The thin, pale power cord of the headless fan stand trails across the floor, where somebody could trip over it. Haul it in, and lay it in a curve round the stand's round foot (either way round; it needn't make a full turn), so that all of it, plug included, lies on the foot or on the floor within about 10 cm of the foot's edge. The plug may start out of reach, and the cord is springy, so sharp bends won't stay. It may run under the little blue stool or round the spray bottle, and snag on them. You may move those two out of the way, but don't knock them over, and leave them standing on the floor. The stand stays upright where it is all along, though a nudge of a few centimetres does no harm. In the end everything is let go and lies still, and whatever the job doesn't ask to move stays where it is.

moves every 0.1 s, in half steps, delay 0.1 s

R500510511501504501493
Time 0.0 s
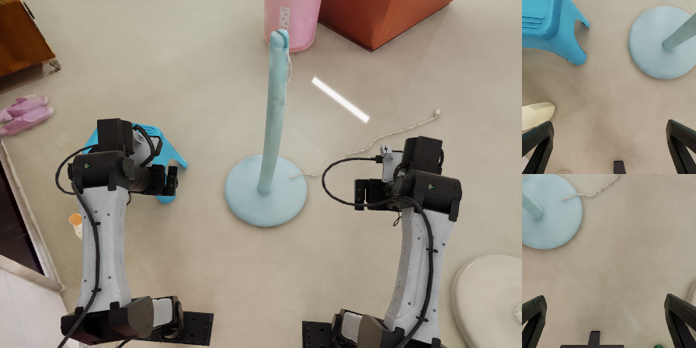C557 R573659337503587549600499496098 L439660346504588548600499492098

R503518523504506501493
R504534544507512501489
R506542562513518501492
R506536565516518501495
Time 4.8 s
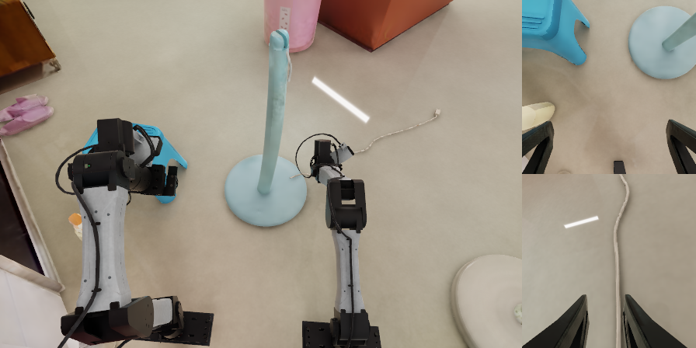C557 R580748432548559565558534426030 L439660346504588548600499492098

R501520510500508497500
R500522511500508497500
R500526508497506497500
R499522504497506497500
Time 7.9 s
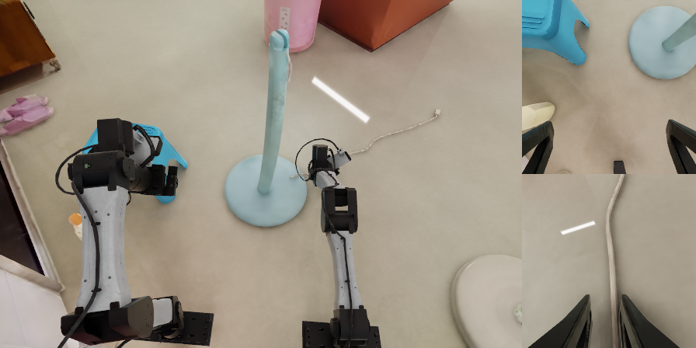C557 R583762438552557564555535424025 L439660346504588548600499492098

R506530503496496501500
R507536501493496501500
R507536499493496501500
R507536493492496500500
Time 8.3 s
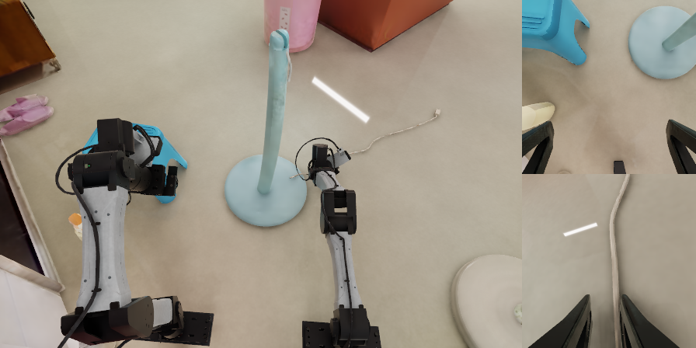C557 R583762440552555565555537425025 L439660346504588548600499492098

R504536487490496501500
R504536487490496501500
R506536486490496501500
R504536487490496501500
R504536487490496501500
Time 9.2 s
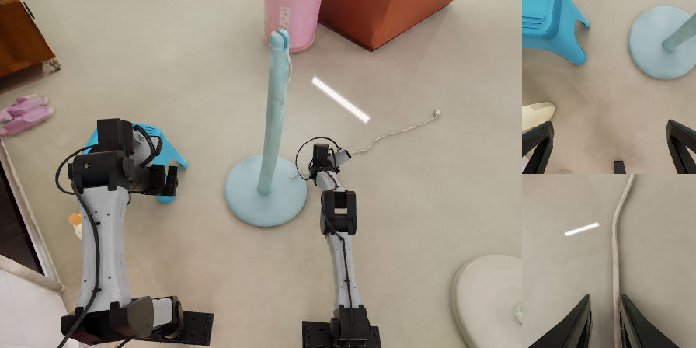C557 R583762441551555566556537426025 L439660346504588548600499492098

R503532483490500501500
R501532482490500501500
R501532482490500501500
R501532482490500501500
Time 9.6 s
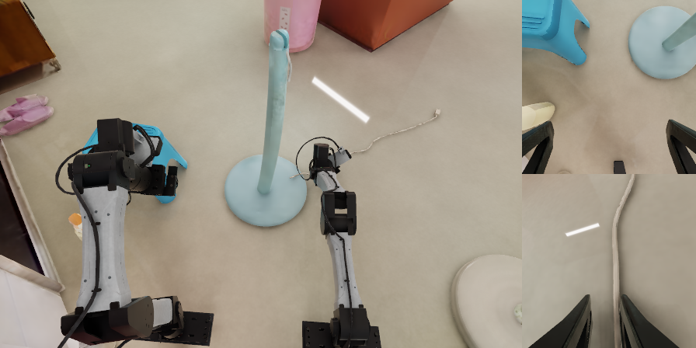C557 R583762441551555566556537426025 L439660346504588548600499492098

R501530482490500501500
R501528482490500501475
R501526482490500501475
R496518487493500501491
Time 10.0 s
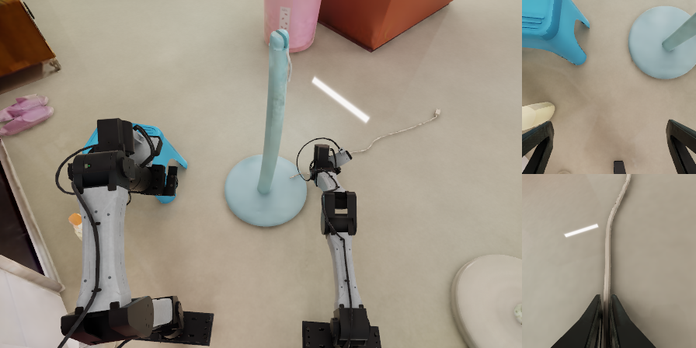C557 R585763441552555566556537425006 L439660346504588548600499492098

R492518489492498503500
R492516489492498503500
R492516489492498503500
R492516489492498503496
R492516489492498503496
R492516489492498503496
R492516489492498503496
R492516489492498503496
R492516489492498503496
R492518489492498503496
R492516489492498503496
R492518489492498503496
R492518489492498503496
R492516489492498503496
R492504483492498503496
R493492476492498503496
R496470453489502503496
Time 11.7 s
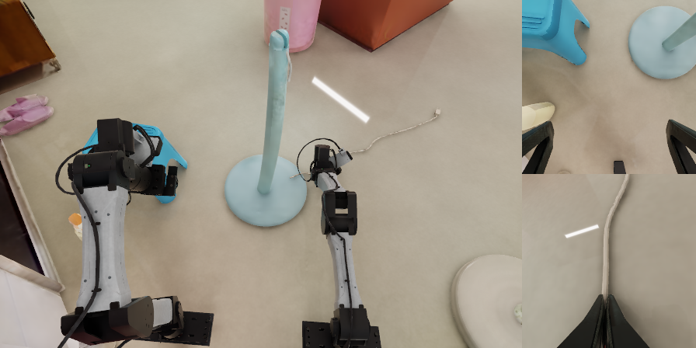C557 R585763440552554566556537426004 L439660346504588548600499492098

R500450435486508503496
R499442422487516504496
R494434424492522506497
R493428436497524503496
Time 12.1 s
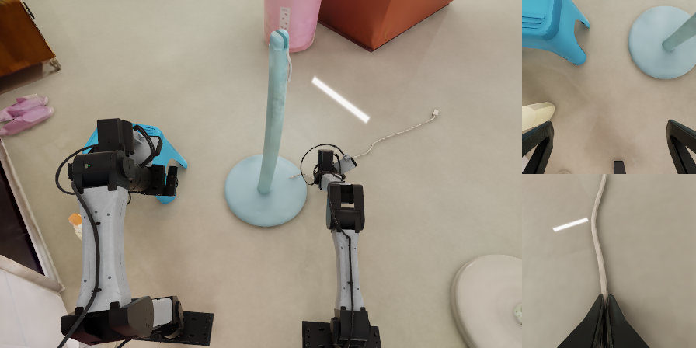C557 R588764428553562558552531420004 L439660346504588548600499492098

R493428436497528503497
R490426434497532503497
R487426434500534503496
R477426432500534503497
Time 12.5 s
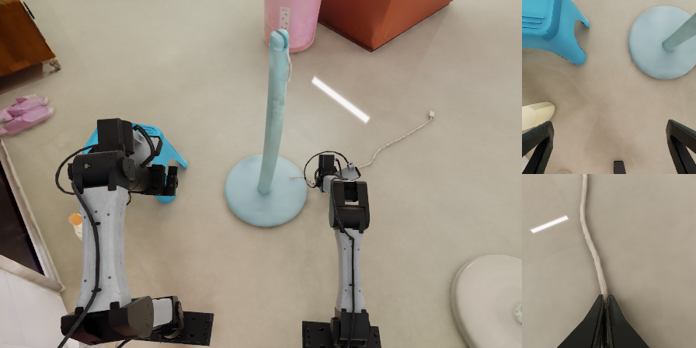C557 R589763414558568545539525411004 L439660346504588548600499492098

R469426432501534504497
R463424435503532506497
R451424439506532508497
R441424443507530510496
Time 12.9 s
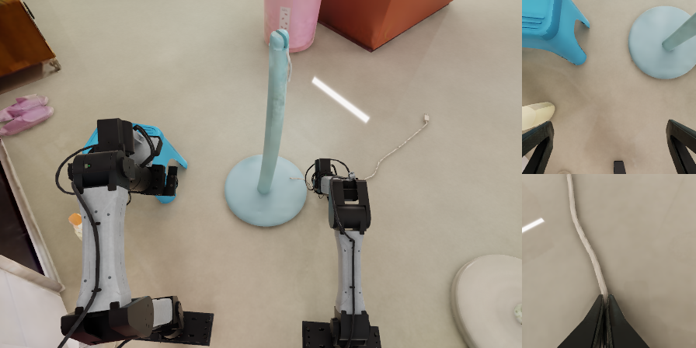C557 R587763399562573529524518405004 L439660346504588548600499492098

R432424446508530511496
R443424472513522510496
R441424475514522511496
R435424475517522514496
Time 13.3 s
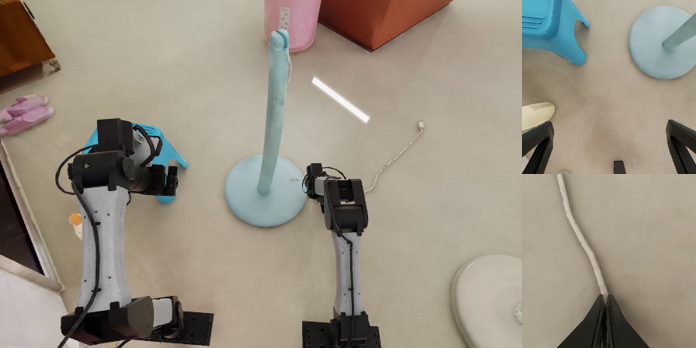C557 R581763387562577516510513401004 L439660346504588548600499492098

R425424465516524516497
R432424483518518513497
R434426482518520513497
R435426477518522516497
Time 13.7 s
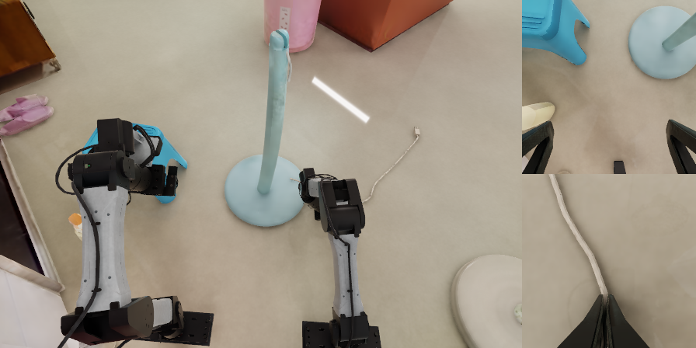C557 R573763377559581507498509400004 L439660346504588548600499492098

R441426483518520513497
R458432497518514510497
R476440510516508507497
R510448535511498500497
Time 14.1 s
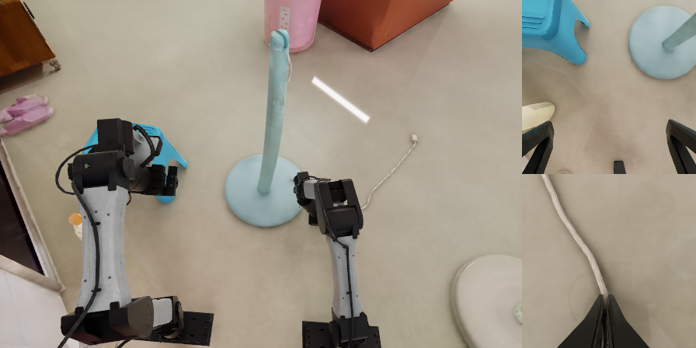C557 R568763369555584501489508401004 L439660346504588548600499492098

R535454558508490494497
R532452561510488493497
R545464571506484489497
R549474578503478486497
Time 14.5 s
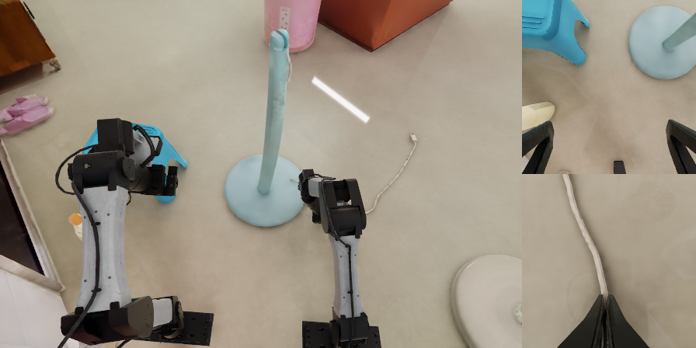C557 R572762372553585500489507401004 L439660346504588548600499492098

R537470571504480484497
R537468565507484484497
R534472559510488487497
R525470554513490487526
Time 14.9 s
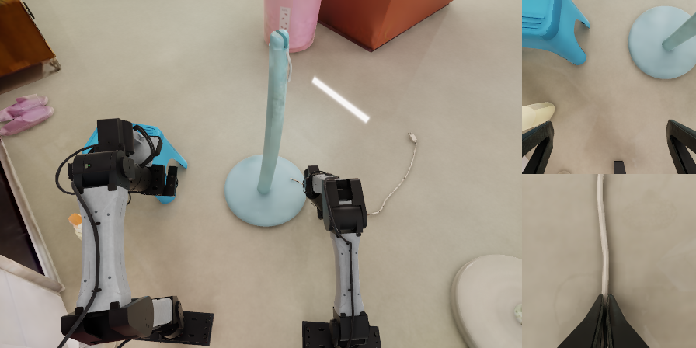C557 R576763377556583500497501400004 L439660346504588548600499492098

R520470548516494490526
R517446545517490489519
R508418548517486489500
R524394555518476484500
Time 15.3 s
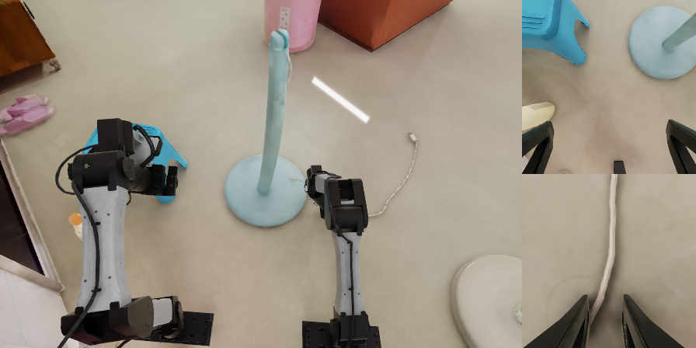C557 R579764378557582500501499400028 L439660346504588548600499492098

R538370564520468483500
R537370565523472483500
R527376572530482484500
R538392583533478482500
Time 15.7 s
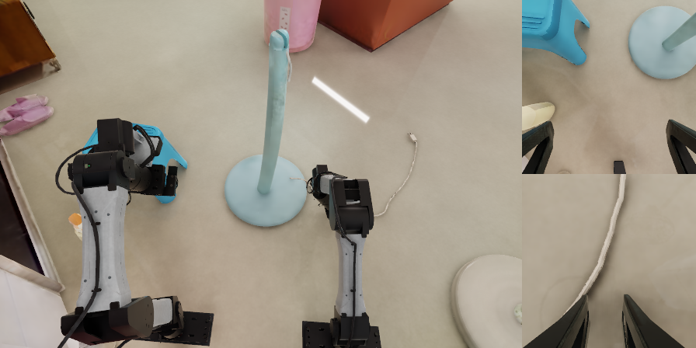C557 R584761377557582502512495401029 L439660346504588548600499492098

R559404588531474480500
R575406592531470480500
R565398591534478480500
R565394596535476479500
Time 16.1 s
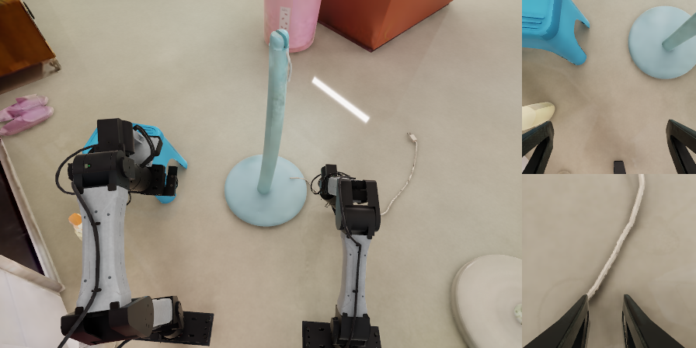C557 R592761380558581508522494403029 L439660346504588548600499492098

R538394592535480482500
R547392598535476482500
R534394591534482483500
R554396591534480483500
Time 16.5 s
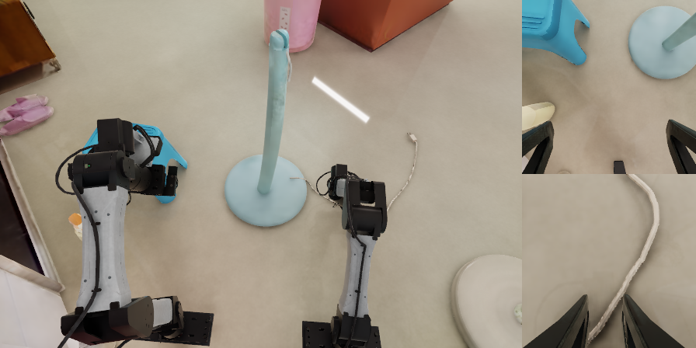C557 R598761383559579514531494405029 L439660346504588548600499492098

R568398593535476482500
R554400588534478483500
R562402591533476482500
R564404595533472482500
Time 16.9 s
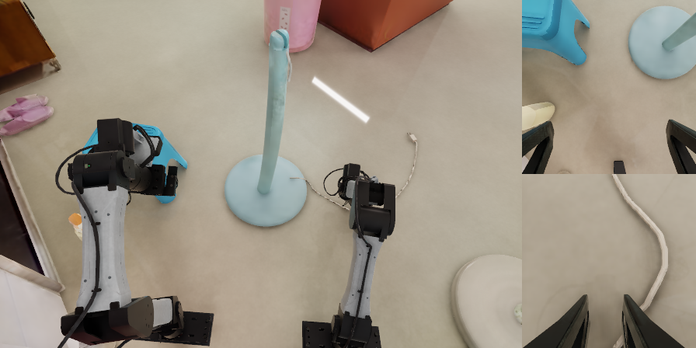C557 R608760387559578521539495408029 L439660346504588548600499492098

R576406602533468479500
R588408605533466479500
R566412595531474480500
R561412595531474480500
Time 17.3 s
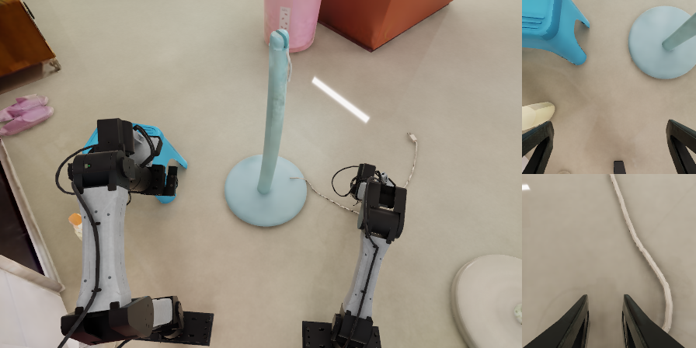C557 R618760391557577529550496414029 L439660346504588548600499492098

R561408598531472477500
R565406605533470476500
R565404599533472476500
R564400589531476477500
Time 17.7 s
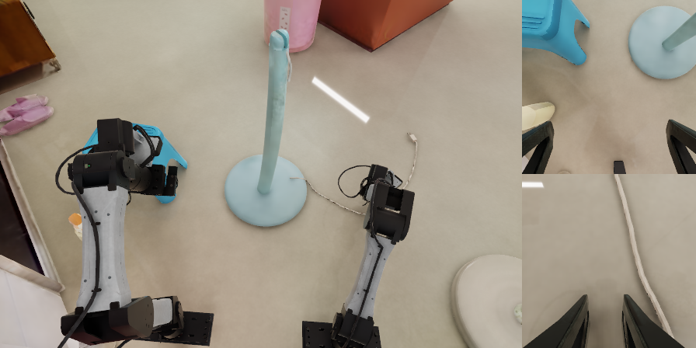C557 R626761396554575537560496420029 L439660346504588548600499492098

R554398585533480479500
R544396583531482480500
R537398582531486480500
R534398579531488480500
